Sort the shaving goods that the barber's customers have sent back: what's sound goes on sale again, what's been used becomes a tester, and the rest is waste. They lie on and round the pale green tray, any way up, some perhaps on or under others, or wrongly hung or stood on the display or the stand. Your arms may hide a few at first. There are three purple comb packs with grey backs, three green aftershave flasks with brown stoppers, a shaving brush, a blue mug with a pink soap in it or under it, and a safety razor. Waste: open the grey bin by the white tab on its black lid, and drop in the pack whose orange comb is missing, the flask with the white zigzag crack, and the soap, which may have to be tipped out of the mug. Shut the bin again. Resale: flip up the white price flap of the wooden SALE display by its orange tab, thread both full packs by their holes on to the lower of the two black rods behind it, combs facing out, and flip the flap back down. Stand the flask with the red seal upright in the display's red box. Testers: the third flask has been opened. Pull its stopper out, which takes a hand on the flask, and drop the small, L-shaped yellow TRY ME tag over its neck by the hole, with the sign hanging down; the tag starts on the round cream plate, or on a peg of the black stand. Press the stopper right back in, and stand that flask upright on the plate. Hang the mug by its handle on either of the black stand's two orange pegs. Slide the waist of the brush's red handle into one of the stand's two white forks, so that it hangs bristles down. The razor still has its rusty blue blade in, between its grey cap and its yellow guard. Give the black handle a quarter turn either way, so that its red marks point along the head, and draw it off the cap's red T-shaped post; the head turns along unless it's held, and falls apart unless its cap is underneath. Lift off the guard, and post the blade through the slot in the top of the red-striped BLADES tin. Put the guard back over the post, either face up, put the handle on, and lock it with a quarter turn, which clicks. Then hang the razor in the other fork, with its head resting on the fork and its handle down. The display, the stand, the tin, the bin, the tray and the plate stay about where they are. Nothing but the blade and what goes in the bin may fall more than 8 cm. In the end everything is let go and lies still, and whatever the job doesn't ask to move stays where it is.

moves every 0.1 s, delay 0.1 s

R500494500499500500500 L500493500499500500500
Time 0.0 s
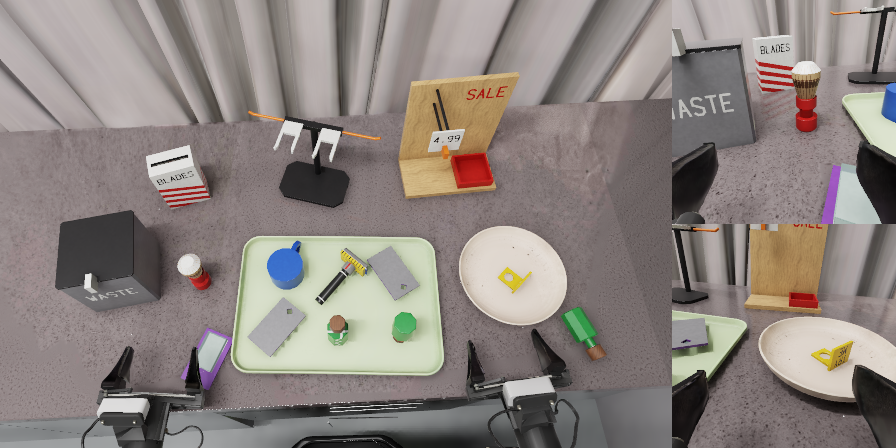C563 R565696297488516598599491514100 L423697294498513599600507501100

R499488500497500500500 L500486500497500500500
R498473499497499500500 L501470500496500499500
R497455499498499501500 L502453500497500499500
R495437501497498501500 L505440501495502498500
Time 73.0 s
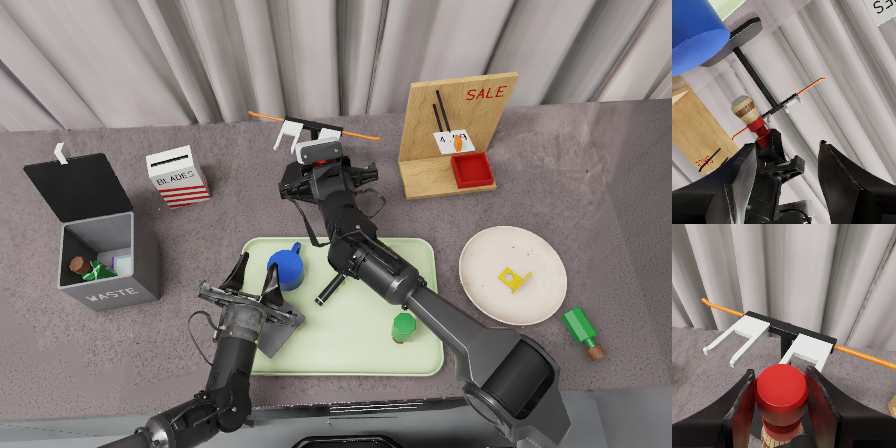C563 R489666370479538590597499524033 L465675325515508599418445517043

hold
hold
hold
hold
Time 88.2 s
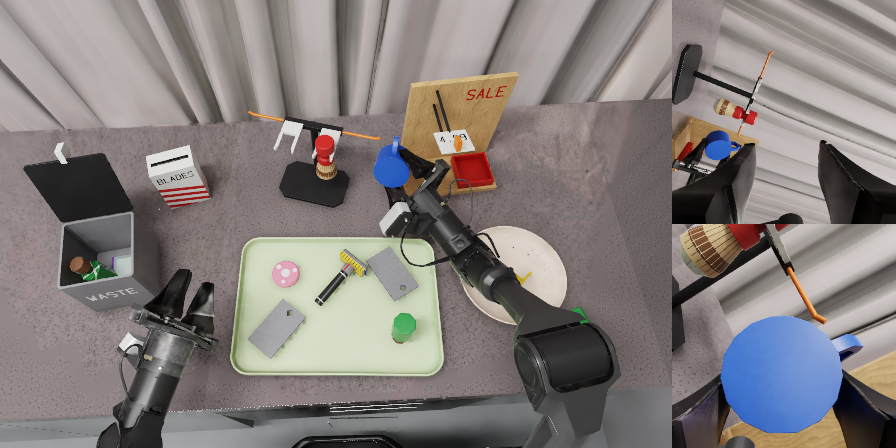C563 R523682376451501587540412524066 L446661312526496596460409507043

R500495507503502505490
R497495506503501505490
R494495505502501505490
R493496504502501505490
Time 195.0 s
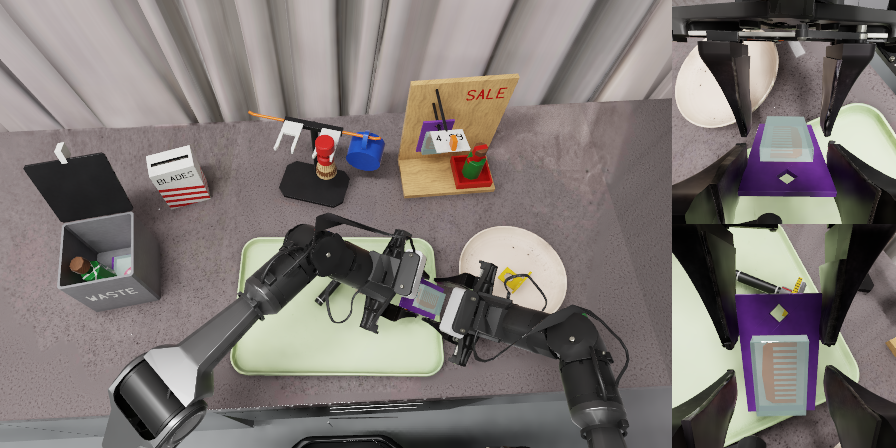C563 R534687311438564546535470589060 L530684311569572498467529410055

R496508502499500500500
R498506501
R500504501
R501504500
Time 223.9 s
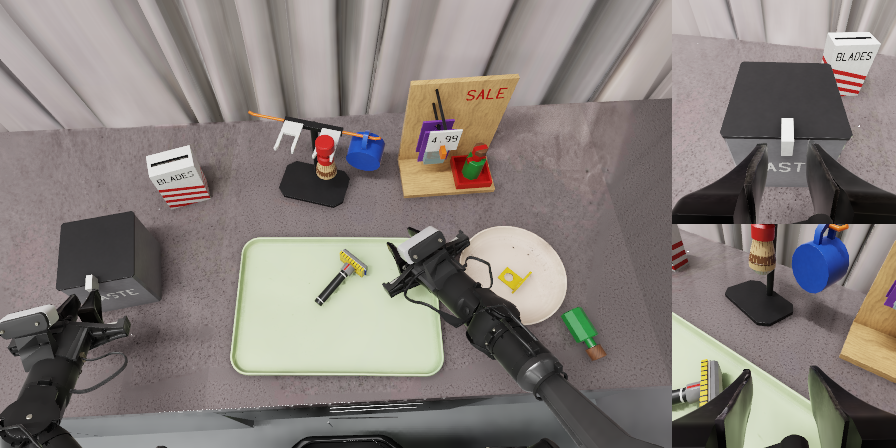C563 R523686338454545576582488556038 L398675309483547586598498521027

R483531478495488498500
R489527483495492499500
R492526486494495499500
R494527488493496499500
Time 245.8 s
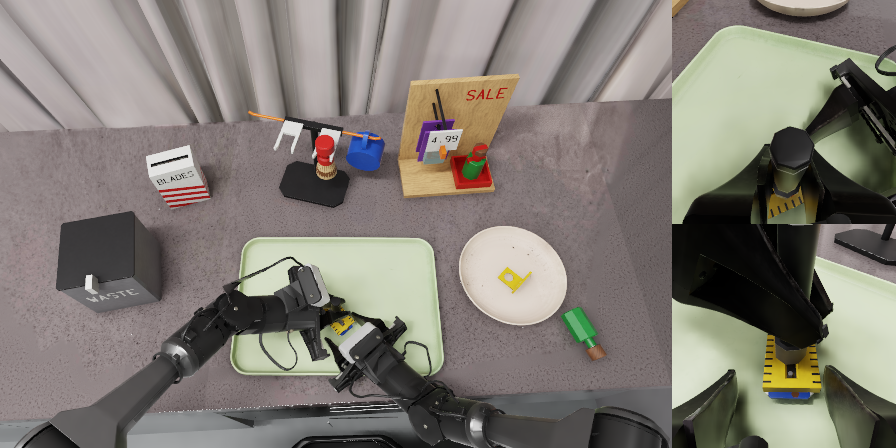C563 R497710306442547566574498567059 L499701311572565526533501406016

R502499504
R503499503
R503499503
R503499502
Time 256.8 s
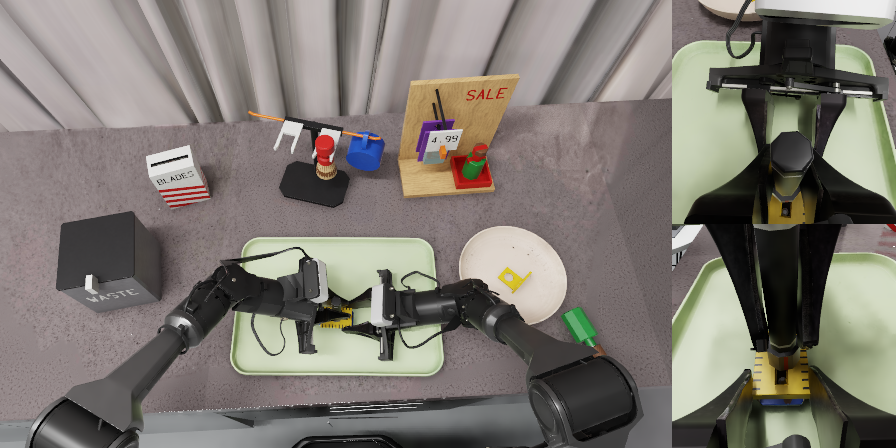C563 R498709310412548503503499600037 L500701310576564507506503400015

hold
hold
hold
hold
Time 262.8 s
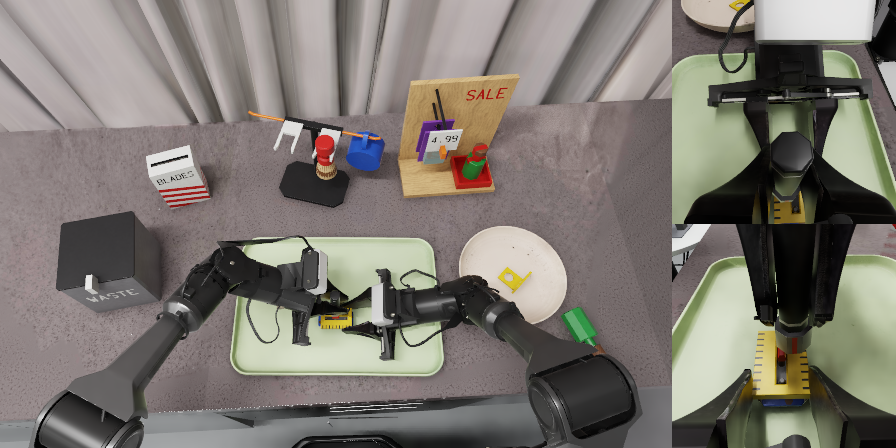C563 R498709310412548500500500600037 L500696310576565499496502400015

hold
hold
hold
hold
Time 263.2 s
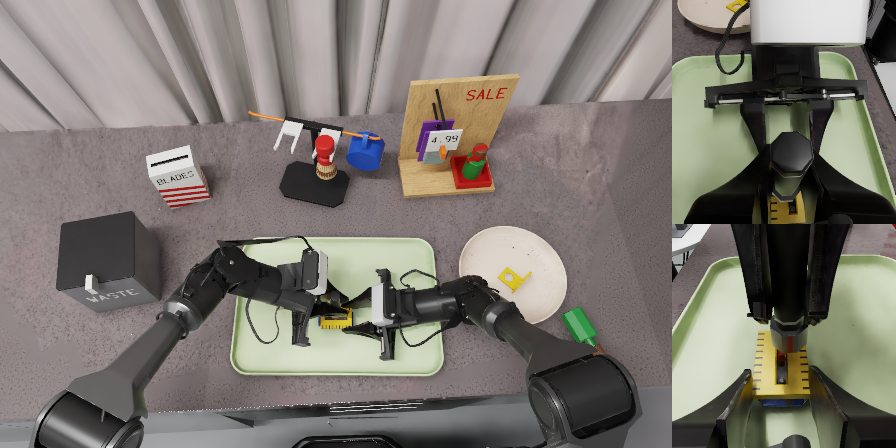C563 R498709310412548500500500600037 L500696310576565498496502400015

hold
L488497500500498499490
L476493501501496499490
L464497500501494499490
L459502499500493499490
L464507499500493499490
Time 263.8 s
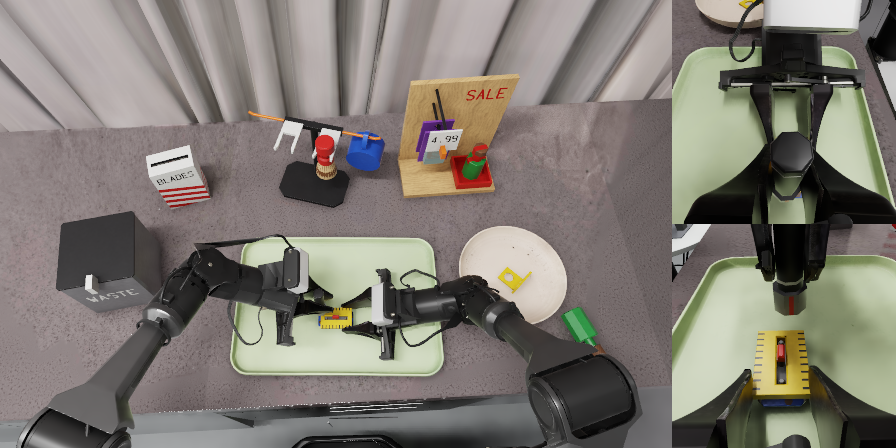C563 R498709310412548501500500600037 L491694310577564503502502400015

L468510500500493499490
L472512500499494499490
L477511500499495499490
L484513500499496499490
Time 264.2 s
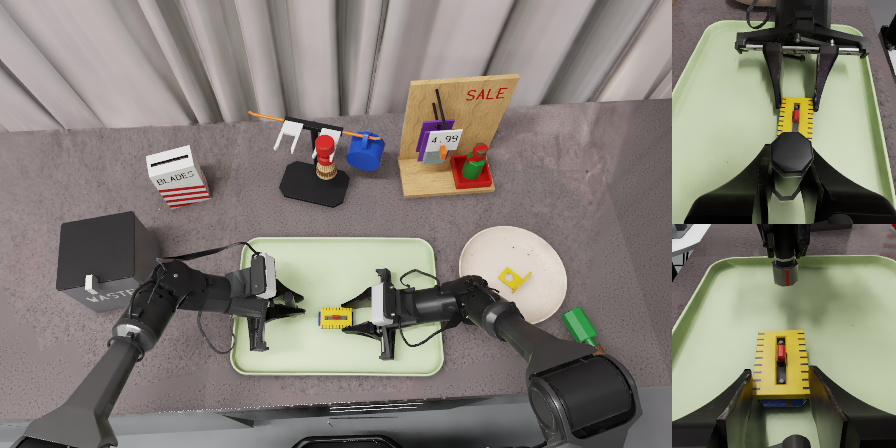C563 R498709310412548501500500600037 L478696311576564511511503401015

L489514499499497499490
L494512499
L497512499
L500512500498500499490
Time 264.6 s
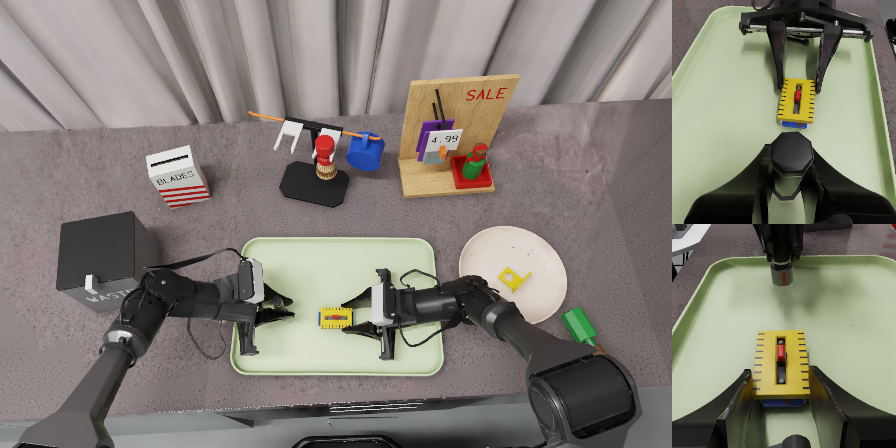C563 R498709310412548501501500600037 L476699310576564512513503401015

L501514499
L501514499
L500514500
L500512501497499500490
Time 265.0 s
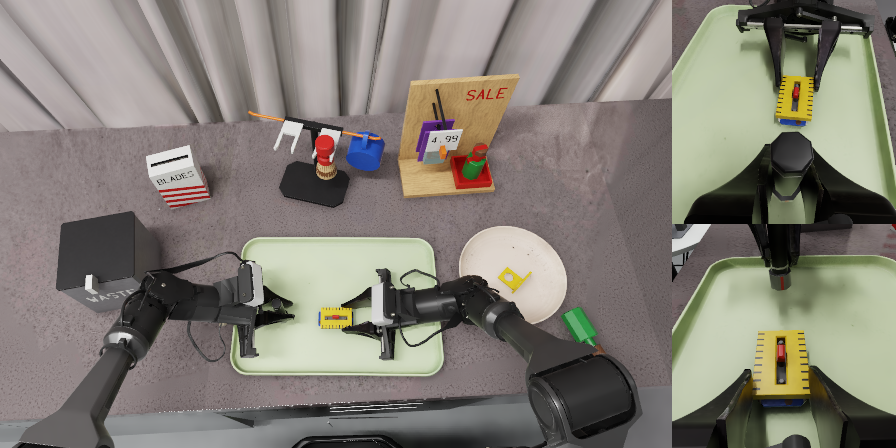C563 R498709310412548501501500600037 L476700309576563512513503401015

L501512501
L501513501
L501515500
L500515500497500500490
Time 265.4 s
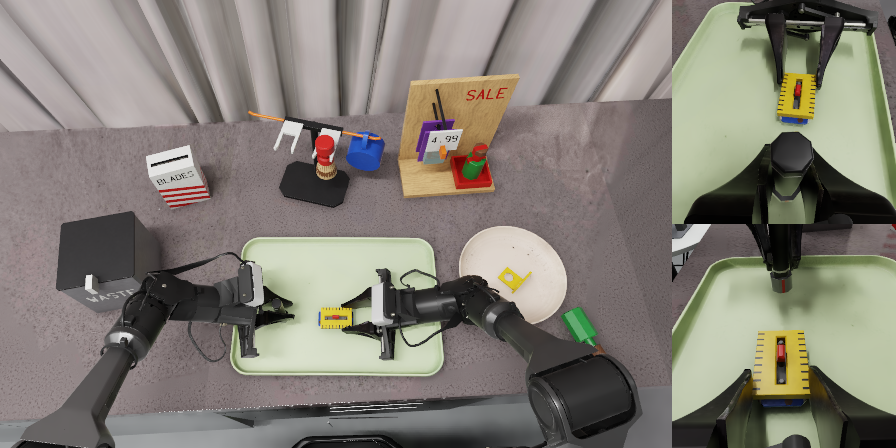C563 R498709310412548501501500600037 L476701310576564513513503401015

L500513500
L501511500
L501510499497500500490
L501510499497500500490
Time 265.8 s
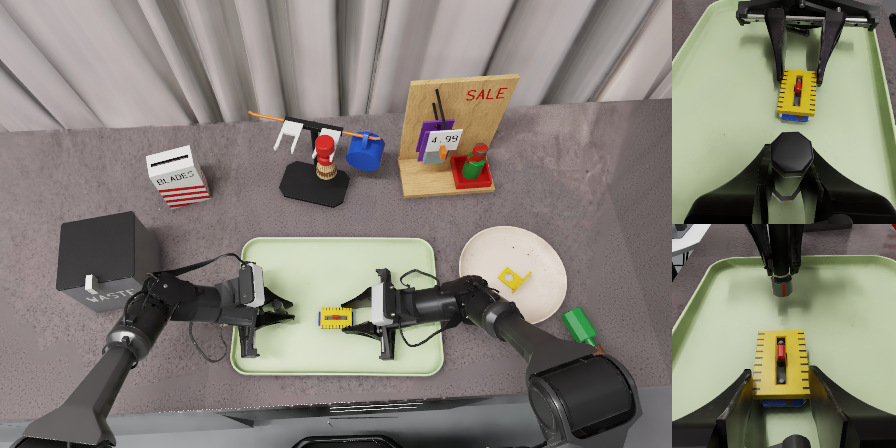C563 R498709310412548501501500600037 L476702310576564512513504401015

L501510499497500500524
L500508499498500500524
L500505499499500500517
L500502499
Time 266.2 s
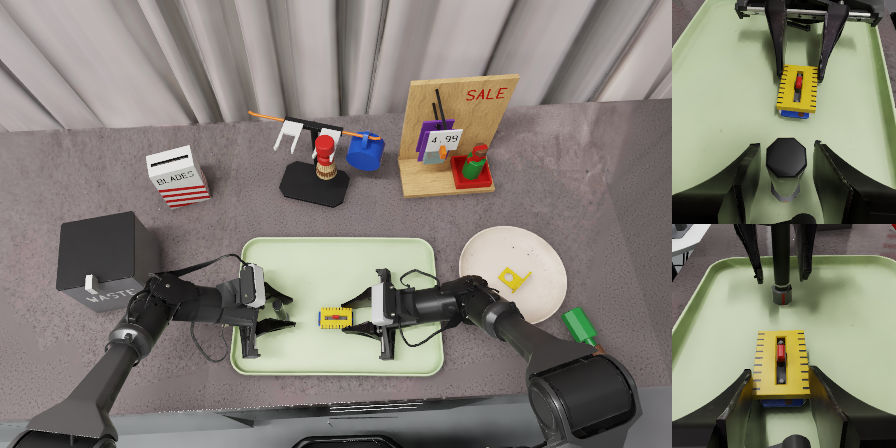C563 R498709310412548501501500600037 L476704310576564511513502401038

hold
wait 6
R500497499 L490493497499500500500
R501494499499500500490 L480486494498501501500
R501491499 L472479493499499503500
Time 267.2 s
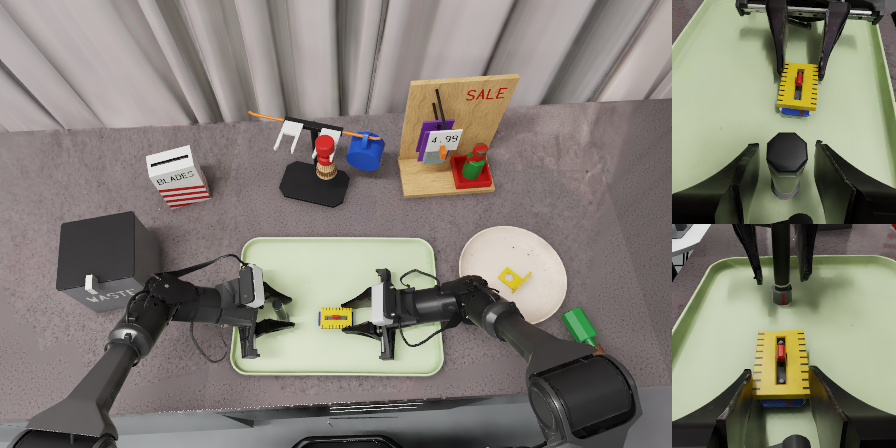C563 R498709310412548501501500600037 L474704310576564511514501401038

R501487500 L469473492500497505500
R501483498 L473466491502493510500
R500481496502498500490 L477462490503491514500
R500486496 L486472491502494510500
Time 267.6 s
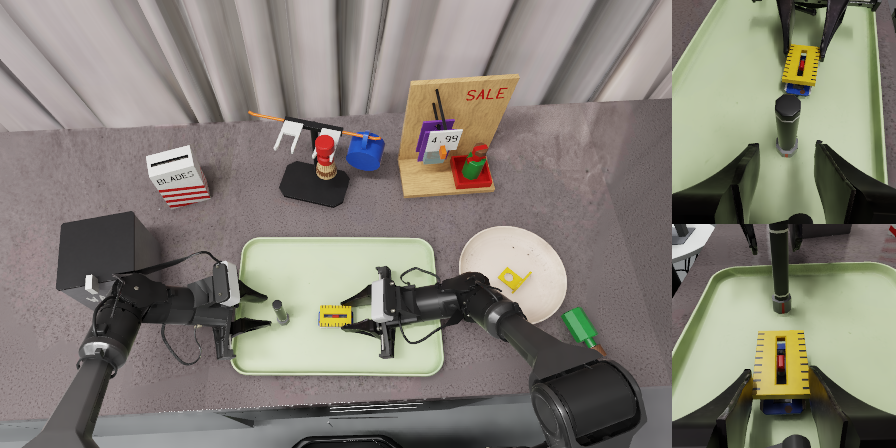C563 R498705310412547500501501600037 L464696308570569517520503402038

R508489498 L502473496502498512516
R515490500502501501490 L516472500502501514516
R518490502502502501490 L519470503503501515509
R523490502503505502490 L525479506503501515500
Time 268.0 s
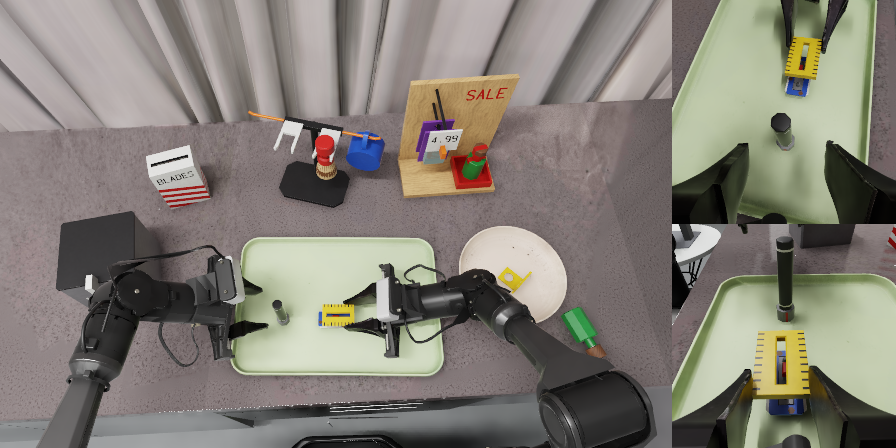C563 R501701310411545501500500600037 L467686307558579519519509402054

R526491501503507501490 L532490508503502516500
R526492500503508501490 L533497510502502515500
R527491504504511500490 L531509512502502515500
R528491507505515500490 L529519512502502516500
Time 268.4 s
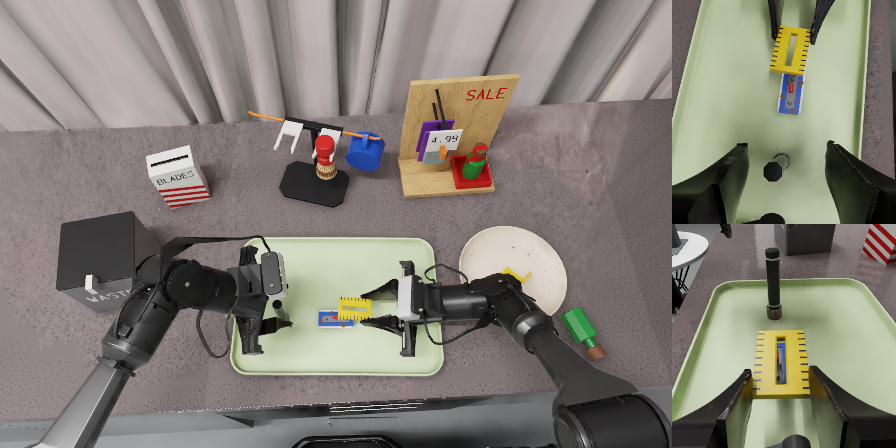C563 R507697310410544508507497600037 L476684307547587514512509401054

R527492509505515500490 L524522510502502515500
R519496508504517499490 L520521510503502513500
R513499507503518499490 L517519510504502511500
R510502506502519499490 L517520509504503510500
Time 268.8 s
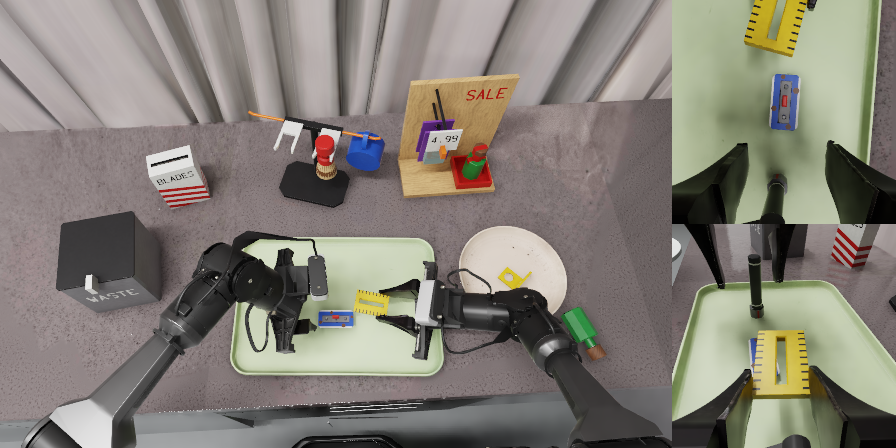C563 R514693311413542525523491597037 L485695307532595506506505400054

R509502505501519500490 L517520509504503510500
R506504501500519499490 L511510510505502506500
R503506498500519499490 L505500511506501503500
R502508497499518499490 L500493511507500501500
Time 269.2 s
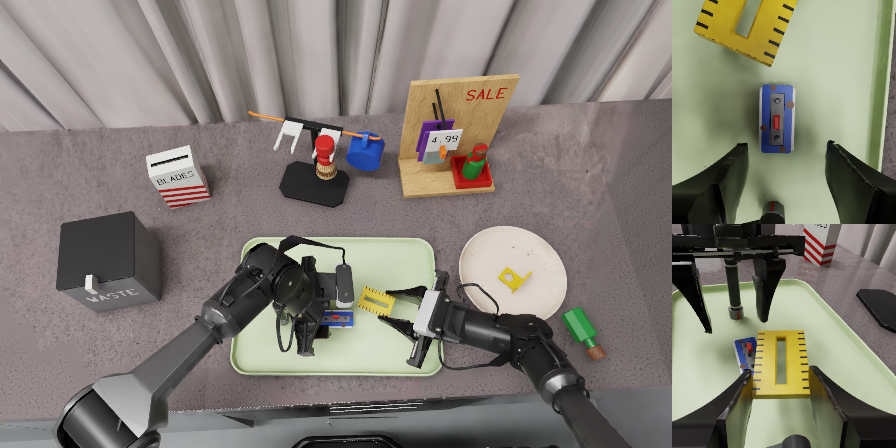C563 R515693310417541539538488592037 L489702307524597502502502400054

R502509497498519499490 L499491511507500500500
R503509489497520497490 L499492510507500500500
R503509480496521495490 L498492510507500500500
R510505473492519492490 L499492508506500500500
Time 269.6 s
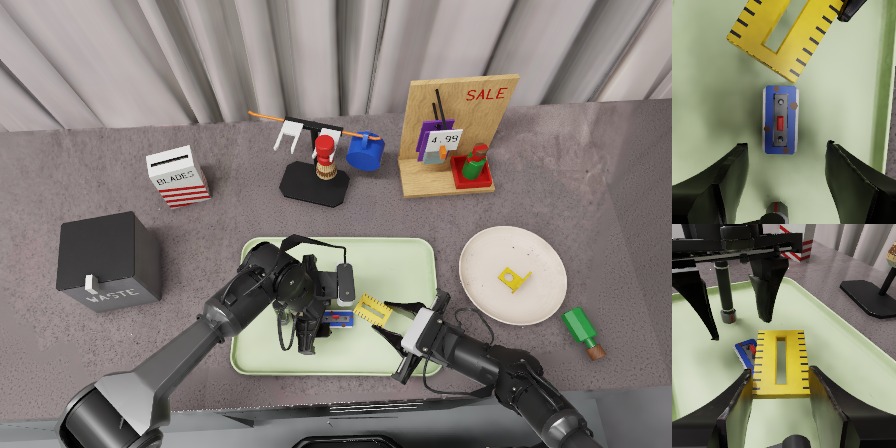C563 R514693305425540553553489584037 L489702308524597503502503400054

R516502472490517490490 L501493507505500499500
R517502482491511491490 L502494505504500499500
R520491486491506491490 L501495503503499499500
R521481484492502492490 L501496502
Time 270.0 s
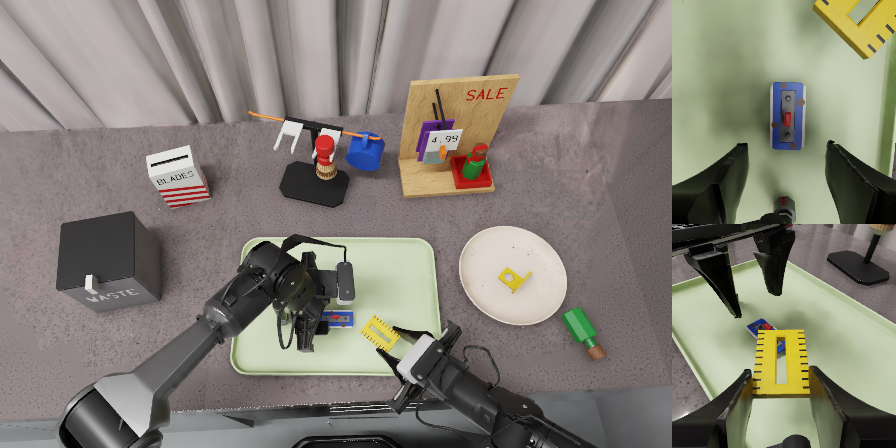C563 R518693296438551560567494574037 L489700309522597507502506400054

R520474478491499491490 L501498502
R518472483494499493490
R516474493498500494490
R515476501501502495490
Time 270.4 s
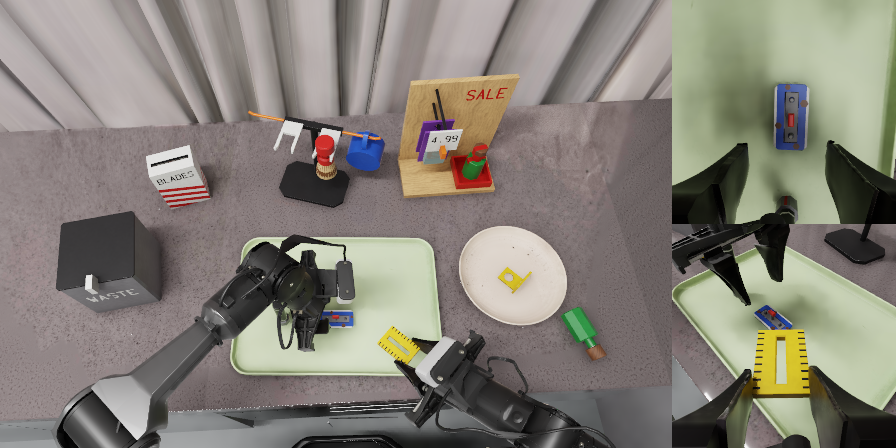C563 R523685289440559554567501574037 L489700310523597508502508400054

R511484505503502495490
R509487507503502495490
R509488508503502496490
R509487508503502496490
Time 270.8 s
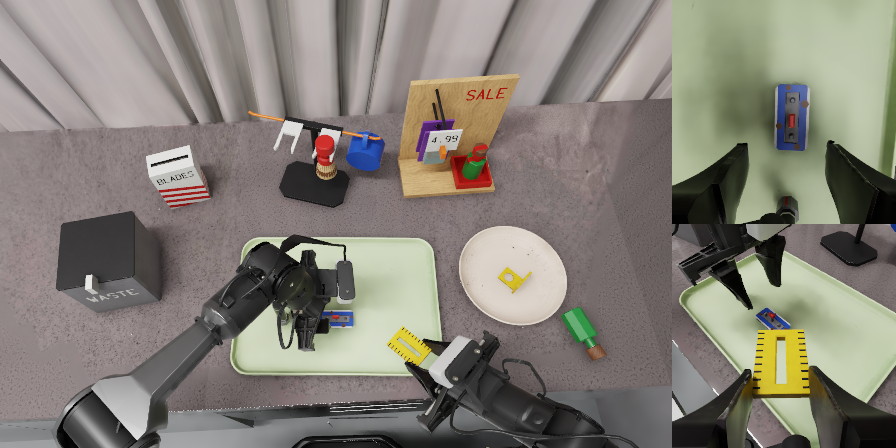C563 R526679288440560554568502573037 L489700310523597508502508400054

R508489508503502496490
R507490508503502495490
R507491508503502495490
R507491509503503496490
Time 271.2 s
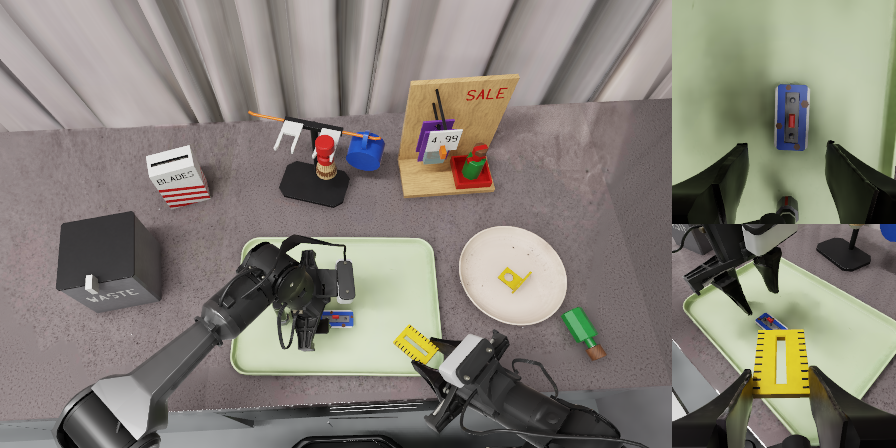C563 R528675287440559554569504572037 L489700310523597508503508400054

R507492509503503496490
R506494509503502496490
R505496509503502496490
R504498509503502495490
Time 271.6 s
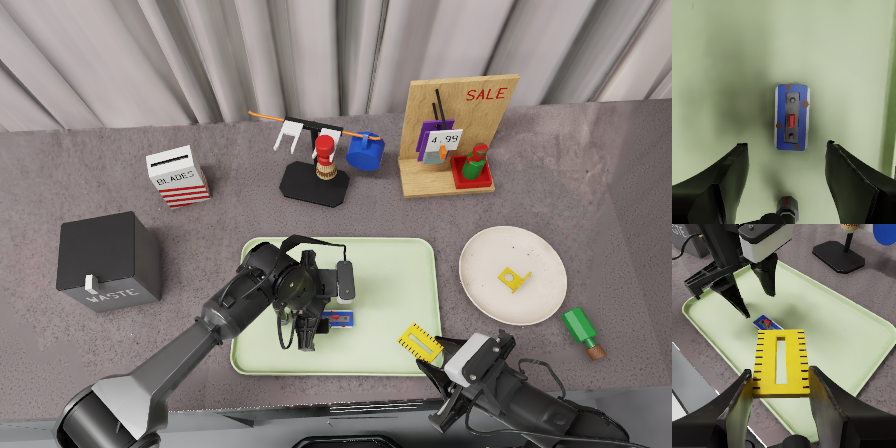C563 R529673287441559555570504572037 L489700310523597508503508400054

R503499509503501495490
R503499510503502495490
R503499510503501495490
R502500509502501496490
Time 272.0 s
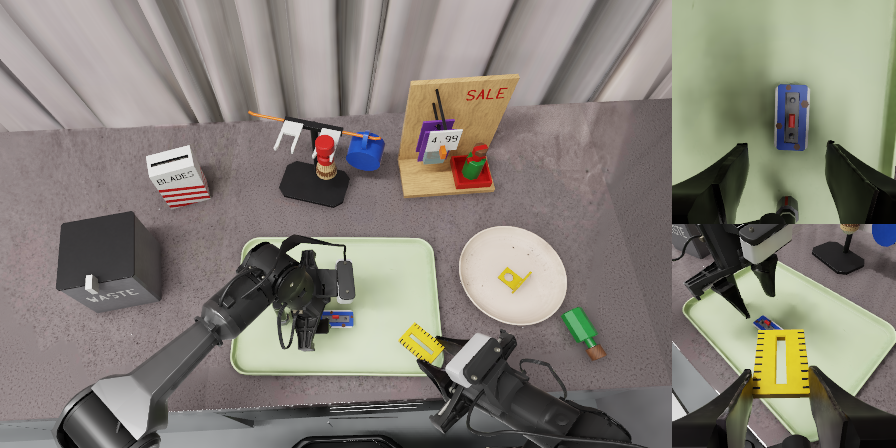C563 R530672287441558556570503571037 L489700310523597508503508400054

R501502507501501497490
R500502504
R499501502
hold
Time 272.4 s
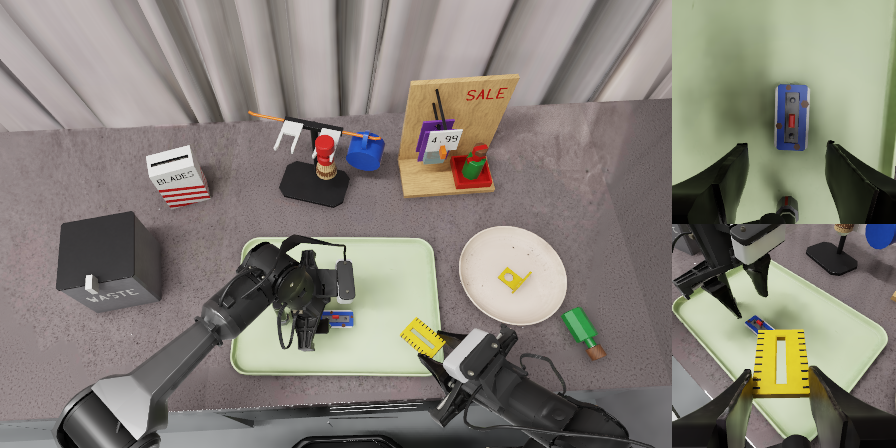C563 R530673289443559557571499571037 L489700310523597508503508400054

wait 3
L502510500498500501500
L504518499496500503500
L504518499496500503500
L504520499495500503500
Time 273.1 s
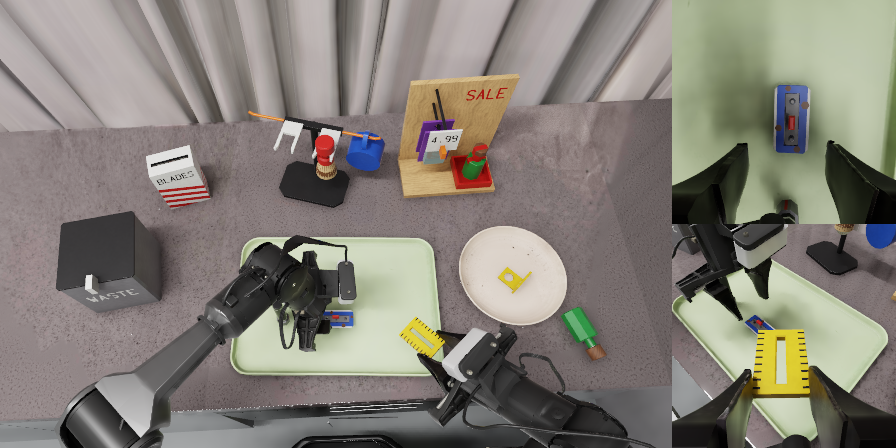C563 R530673289443560557571499571037 L490702310522597507502507400054

L504518500496500503500
L504517500496500502500
L504514499497500502500
L503509499
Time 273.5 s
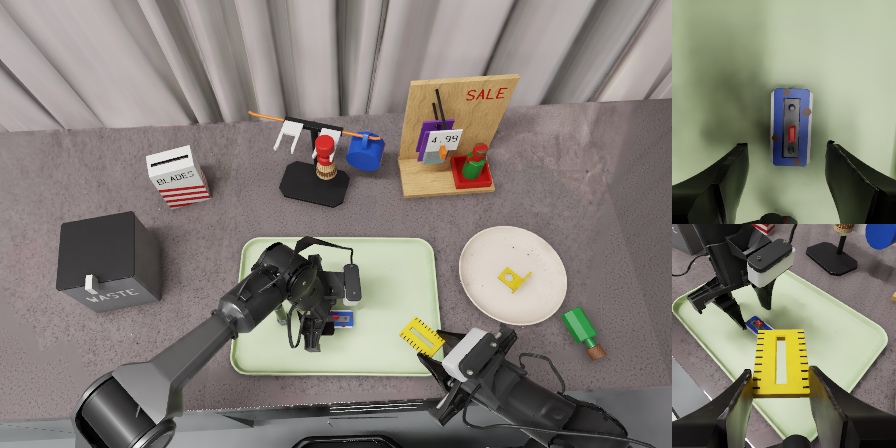C563 R530673289443559557571499571037 L491707310520598504502503400054

L502509498
L501510498
L500512497497500501500
L500512497497500501500
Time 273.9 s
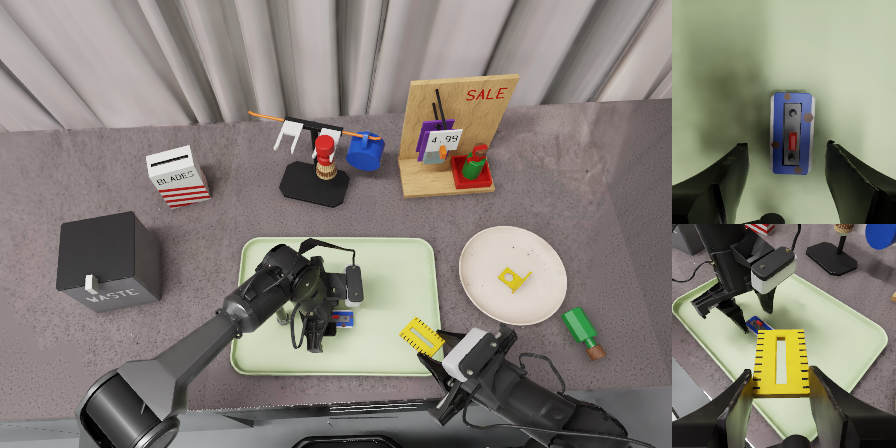C563 R530673289443559557571499571037 L491709310519598503502503400054

L500509497
L501506497
L501504497
L501503497
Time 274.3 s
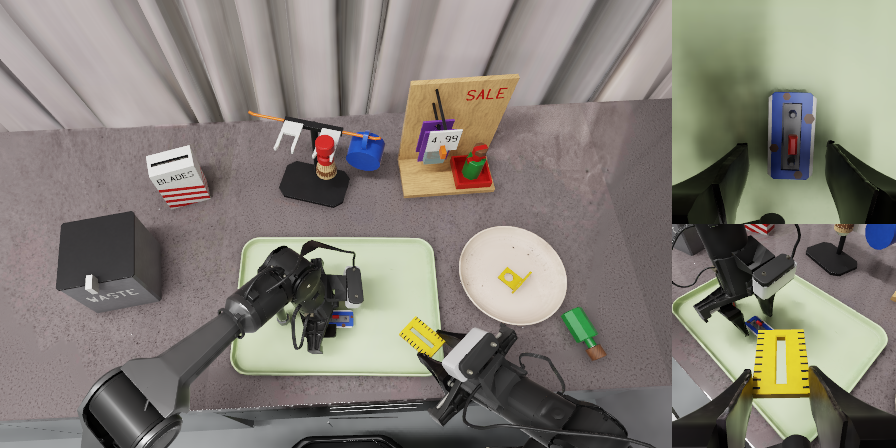C563 R530673289443559557571499571037 L491711310519598503502502400054

L501503497
L501503497
L500503498498500501467
L500502498499501501467
L500500498499501501480
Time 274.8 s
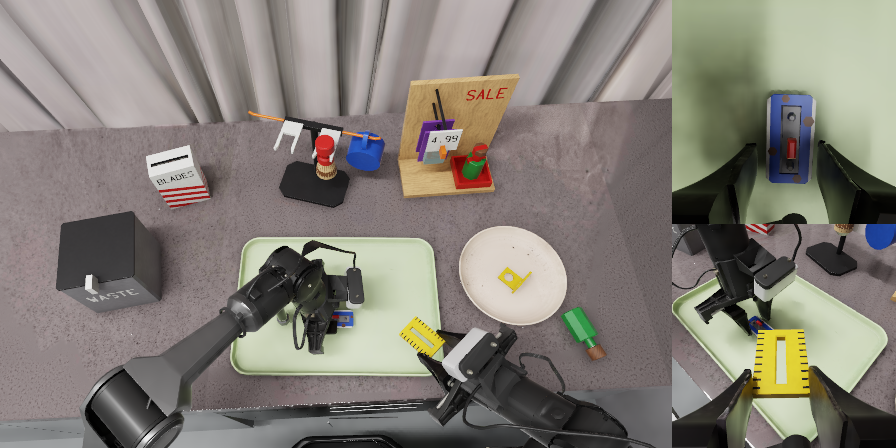C563 R530673289443559557571499571037 L491712310518598502503501400031

L499500499499500500491
L499500499500500500491
L499500499500500500491
L499500499
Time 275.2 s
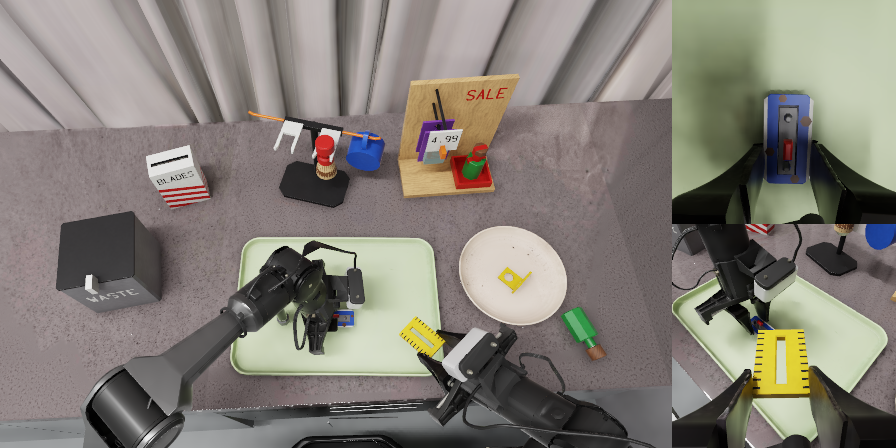C563 R530673289443559557571499571037 L492712309519598501503501400031

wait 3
L497489501501500500490
L496478503503500500490
L496468508508502499490
L496461514514504499490
L495462524519507501490
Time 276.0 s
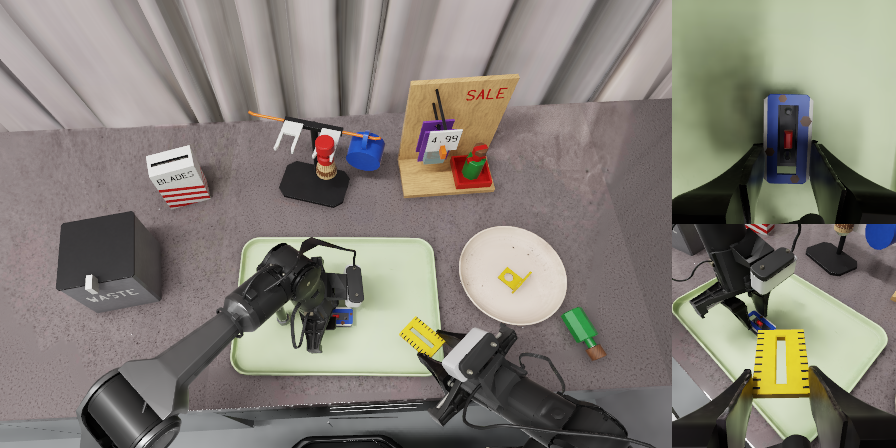C563 R530673289443559557571499571037 L490706310518598505501505400031

L494464533522510503490
L489468539523512507490
L485470542523513509490
L478473540522512512490
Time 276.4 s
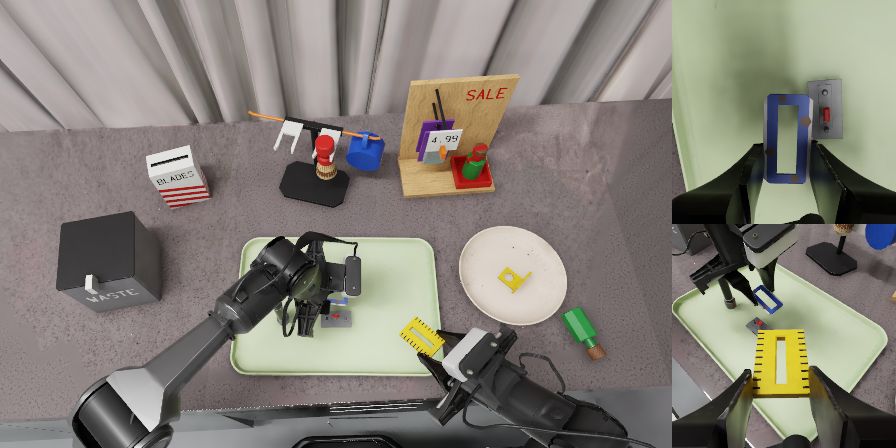C563 R530673289443559557571499571037 L488698319515597521489522403031

L473475538521512514490
L467476535520511515490
L463475534520511516490
L461474533520511517490
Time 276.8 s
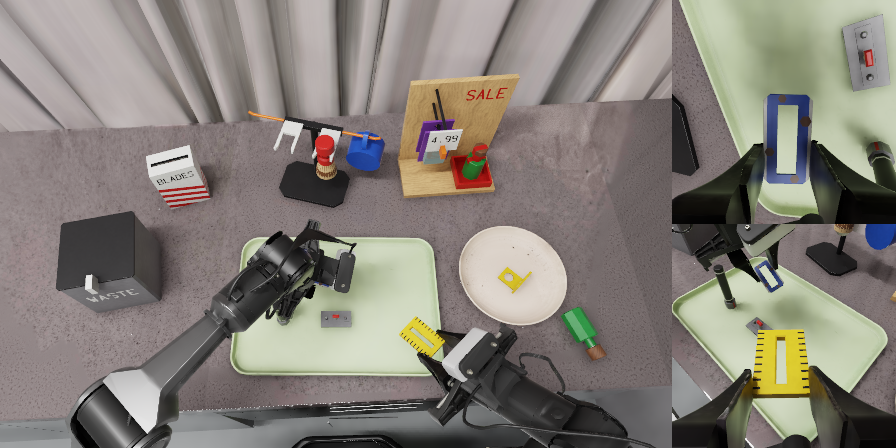C563 R530673289443559557571499571037 L481693327504594535471534411031

L460475532520511518490
L460475532520512519490
L461474532520512519490
L461473532520512519490
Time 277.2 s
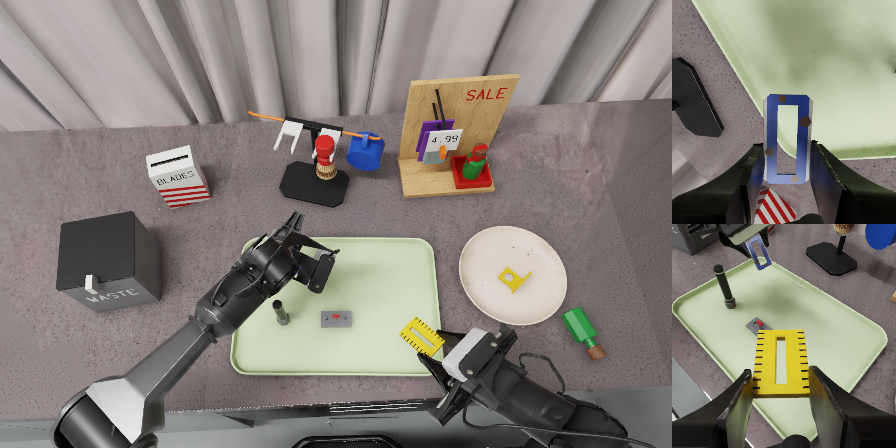C563 R530673289443559557571499571037 L469689333492588547452538421031

L461472532520512520490
L461471531520512521490
L462470531520513521490
L463470530520513522490
